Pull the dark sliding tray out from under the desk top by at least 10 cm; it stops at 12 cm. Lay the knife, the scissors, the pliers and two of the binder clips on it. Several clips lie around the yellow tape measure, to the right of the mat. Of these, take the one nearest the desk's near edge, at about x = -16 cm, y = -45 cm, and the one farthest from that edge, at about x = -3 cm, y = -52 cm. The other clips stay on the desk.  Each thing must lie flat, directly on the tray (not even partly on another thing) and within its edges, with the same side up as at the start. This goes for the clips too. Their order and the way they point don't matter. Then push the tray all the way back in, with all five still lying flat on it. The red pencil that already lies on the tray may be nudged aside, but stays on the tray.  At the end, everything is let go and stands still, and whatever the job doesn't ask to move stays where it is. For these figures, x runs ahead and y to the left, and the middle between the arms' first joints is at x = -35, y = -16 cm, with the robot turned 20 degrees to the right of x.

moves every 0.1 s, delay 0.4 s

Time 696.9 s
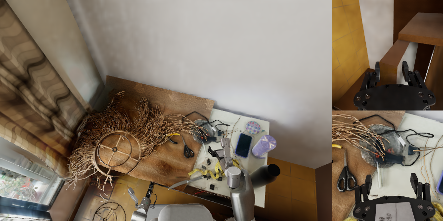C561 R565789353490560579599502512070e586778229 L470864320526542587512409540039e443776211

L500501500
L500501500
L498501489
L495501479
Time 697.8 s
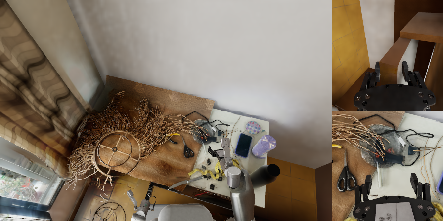C561 R565789353490560579599502512070e586778229 L468864314526542587512409540039e442775207

L496501482
L496501482
L495501480
L496501484
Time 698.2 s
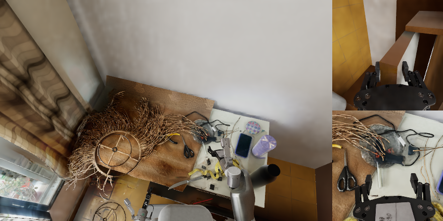C561 R565789353490560579599502512070e586778229 L465864303526542587512409540039e440771201

L498501490
L498501492
L498501491
L497501490
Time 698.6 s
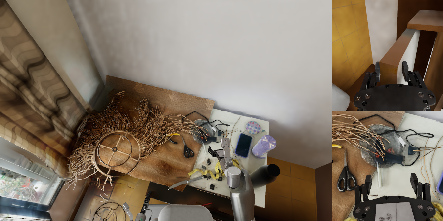C561 R565789353490560579599502512070e586778229 L463864298526542587512409540039e439769198

L498501491
L498501491
L498501491
L498501492
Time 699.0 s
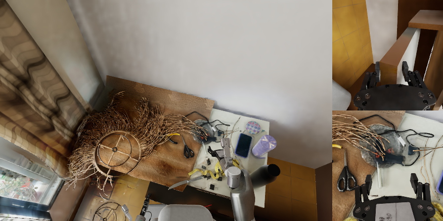C561 R565789353490560579599502512070e586778229 L462864295526542587512409540039e439768197

L499501495
L499501497
L499501498
L499501498
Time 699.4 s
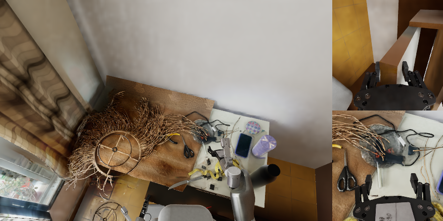C561 R565789353490560579599502512070e586778229 L462864293526542587512409540039e438768196

L499501498
L499501498
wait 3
R490506501496499499500
R480512503492497498500
R470514506491496498493
R469514507491497498493
R468515506490496497491
R473515506490495495495e519486544
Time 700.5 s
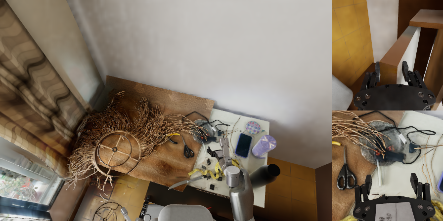C561 R561793353489566575599501514070e586778233 L462864292526542587512409540039e438767196

R473515507490495495493e510487543
R474515508490496495495
R472515508490496496494
R469514506491496497500
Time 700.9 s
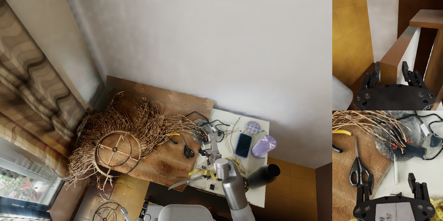C561 R548799355487576563598502518060e588776247 L462864292526542587512409540039e438767196

R480508505495497498500
R483506504495497498500e498490523
R483508503494498498500e497488524
R486508505495498497500
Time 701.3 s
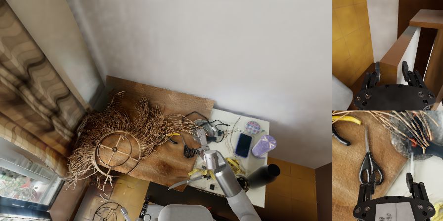C561 R538806357488586550597500523053e588772261 L462864292526542587512409540039e438767196

R489506504496499499500
R488504502497498500500e500490516
R490504502497499499500e505487517
R496503503498499498500
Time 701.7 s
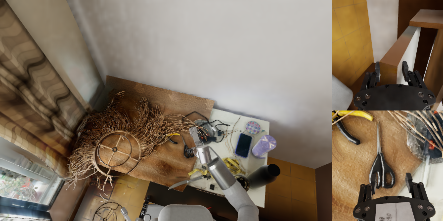C561 R532810359489589543597499526053e586769270 L462864292526542587512409540039e438767196

R497503503498499498500
R495503501e504488513
R491503501498499500500e505485516
R498502503498499498500
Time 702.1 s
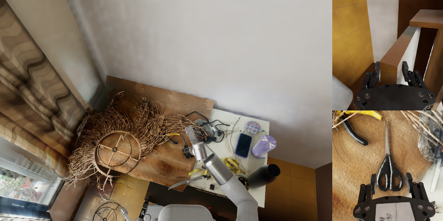C561 R528811359488591539596500528053e586765275 L462864292526542587512409540039e438767196

R501501503
hold
R498500500e502497503
R498500500e502497503
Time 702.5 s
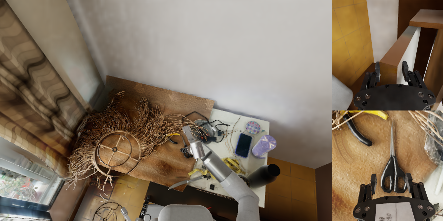C561 R525813360489593536596501529053e586762279 L462864292526542587512409540039e438767196

hold
R502500501
hold
hold
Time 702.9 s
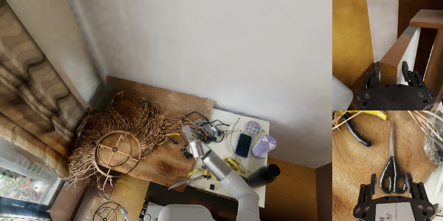C561 R525813360489593536596500529053e586761280 L462864292526542587512409540039e438767196

hold
hold
hold
R499509503
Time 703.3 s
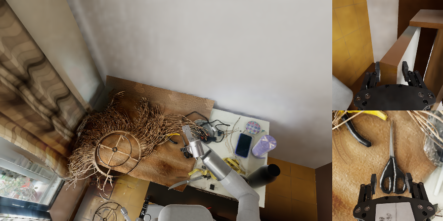C561 R525813360489593536596500529053e587761281 L462864292526542587512409540039e438767196

R499517507
R498522508500501500500
R494522508e499490511
R494518506e500488512
R501512506
R501508505
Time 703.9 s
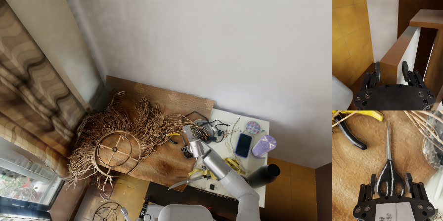C561 R526819363490593536596500528053e586760282 L462864292526542587512409540039e438767196

R498506502
R496502501500500500460e500495505
R496502498500500500460e501495504
R498502497500499500460
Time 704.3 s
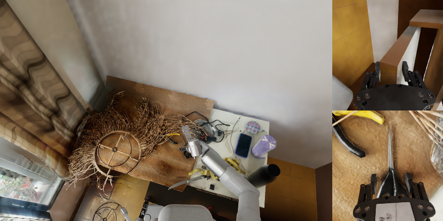C561 R525825365490593536596500528053e586757284 L462864292526542587512409540039e438767196

R500502498500500500471
R500502499499500499471
R500502499499500499471
R500495496
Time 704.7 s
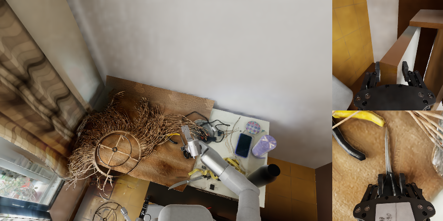C561 R524825365489592537596501527030e586756286 L462864292526542587512409540039e438767196

R501489493
R501484492
R502482493
R501488496e509493502
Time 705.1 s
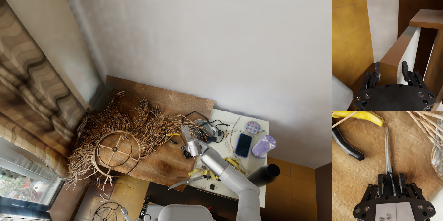C561 R525824365490593536596499527029e587756285 L462864292526542587512409540039e438767196

R499495500e506493503
R501498502
R499498501
R500498501
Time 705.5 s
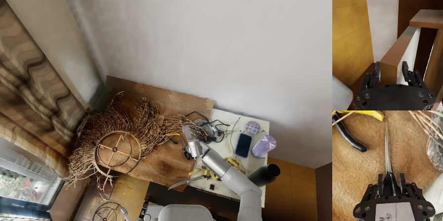C561 R525819361490593535596500527029e589756285 L462864292526542587512409540039e438767196

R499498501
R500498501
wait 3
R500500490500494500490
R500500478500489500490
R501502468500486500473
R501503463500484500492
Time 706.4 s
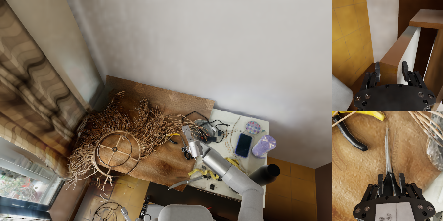C561 R525819362490593536596500527029e591754285 L462864292526542587512409540039e438767196

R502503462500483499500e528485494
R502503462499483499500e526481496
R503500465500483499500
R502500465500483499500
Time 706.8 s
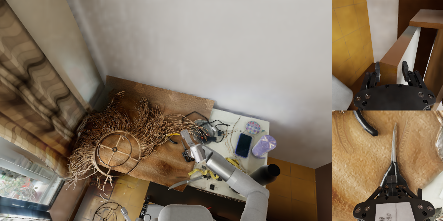C561 R524818352482592534589500545000e598752282 L462864292526542587512409540039e438767196

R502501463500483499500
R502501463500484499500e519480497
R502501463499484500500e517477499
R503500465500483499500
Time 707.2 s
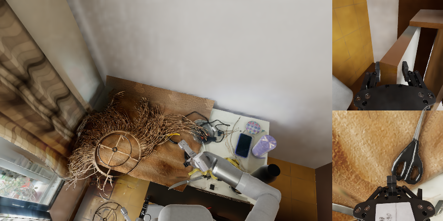C561 R523818337475593529576500565000e607747279 L462864292526542587512409540039e438767196

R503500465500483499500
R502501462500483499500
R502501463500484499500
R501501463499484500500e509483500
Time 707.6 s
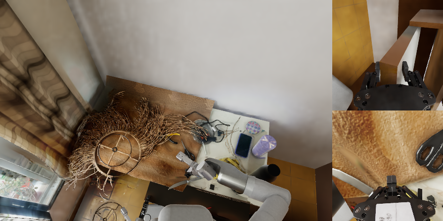C561 R523818323469593522559500581000e613740277 L462864292526542587512409540039e438767196

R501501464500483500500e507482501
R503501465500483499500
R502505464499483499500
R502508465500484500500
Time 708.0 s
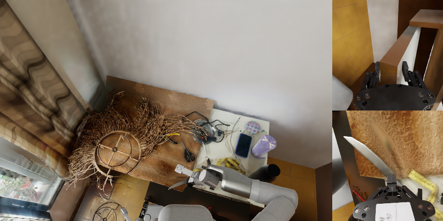C561 R522818308465592514538501593000e617735275 L462864292526542587512409540039e438767196

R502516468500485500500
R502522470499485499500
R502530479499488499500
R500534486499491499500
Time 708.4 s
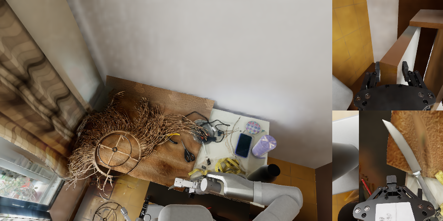C561 R522819295462592506514499599000e619731276 L462864292526542587512409540039e438767196

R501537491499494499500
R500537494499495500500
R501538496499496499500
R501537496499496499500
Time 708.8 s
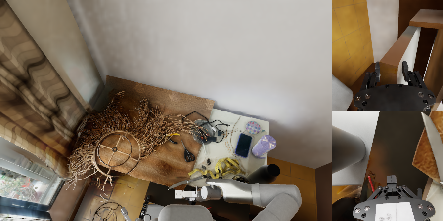C561 R522829287462593500498499600000e617732278 L462864292526542587512409540039e438767196

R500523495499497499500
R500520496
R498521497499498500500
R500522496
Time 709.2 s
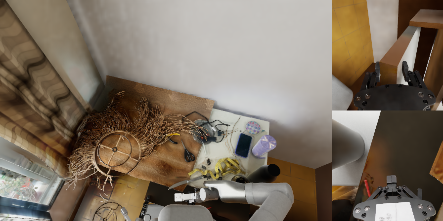C561 R522843287462593498492499600000e613737280 L462864292526542587512409540039e438767196

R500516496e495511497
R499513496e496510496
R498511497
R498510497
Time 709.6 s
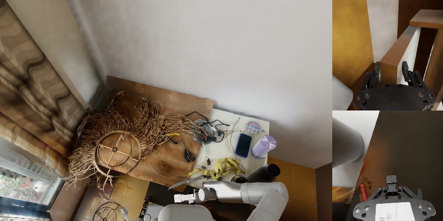C561 R522851286462593497491500600000e610740281 L462864292526542587512409540039e438767196

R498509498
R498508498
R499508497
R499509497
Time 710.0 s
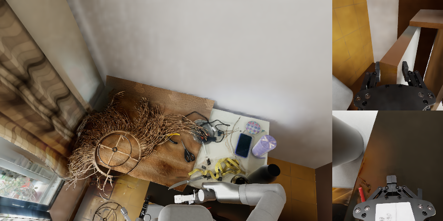C561 R522855286463593496491500600000e608743280 L462864292526542587512409540039e438767196

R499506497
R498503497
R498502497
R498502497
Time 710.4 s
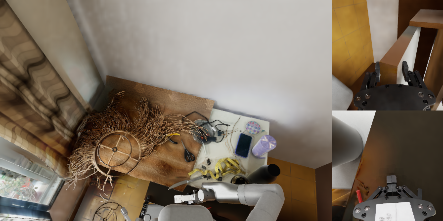C561 R522858286463593496491500600000e607744280 L462864292526542587512409540039e438767196

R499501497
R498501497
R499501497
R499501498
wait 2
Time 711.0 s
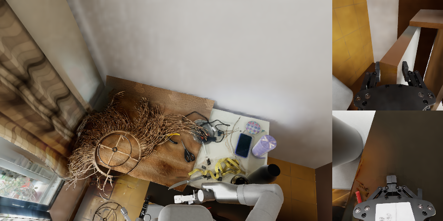C561 R522858286463593496490500600000e607745280 L462864292526542587512409540039e438767196

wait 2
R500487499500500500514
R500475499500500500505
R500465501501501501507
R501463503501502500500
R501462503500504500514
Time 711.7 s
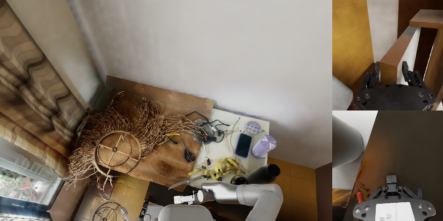C561 R522857285463593496490501599002e608744280 L462864292526542587512409540039e438767196

R500462504500504501511
R500462504501504501517
R500461504501504501512
R500462507501506501517e514490488
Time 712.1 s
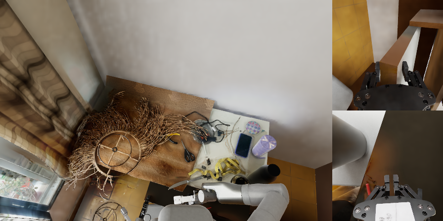C561 R522844284463593496492501600011e612739279 L462864292526542587512409540039e438767196

R501463511501508500512e513492488
R500467516500511500515
R500470522500513501509
R500476530501515501509
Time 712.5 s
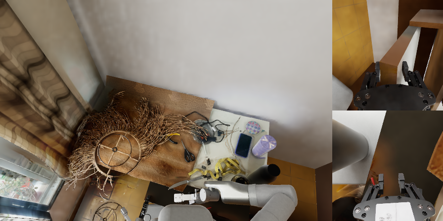C561 R522829285463593499498500600031e617734277 L462864292526542587512409540039e438767196

R501481533501517501505
R501487535500518500505
R502492537500518500500
R499496537501517501500
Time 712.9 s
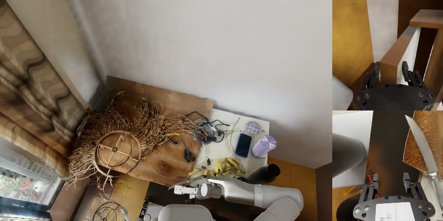C561 R522818293463593505515500599046e619733274 L462864292526542587512409540039e438767196

R499498536500517501500e492504508
R500499536500517500500e491502511
R500497539501517500500
R499497538501517501500
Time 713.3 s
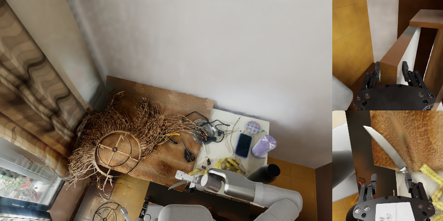C561 R523814308466593515540500592051e618735273 L462864292526542587512409540039e438767196

R499499537500517500500
R499500536500517500500
R498499537500517501500e486501515
R498499536500517501500e485499515
